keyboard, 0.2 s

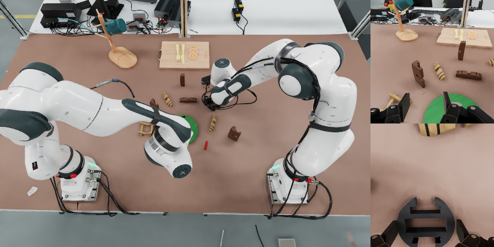R 166 1113 681, 1 100 -1, 93 -1 38, 89. L -92 922 465, -21 55 81, 97 2 23, 54. Camera 1123, -1 90 44, 100 1 0

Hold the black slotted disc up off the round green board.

-
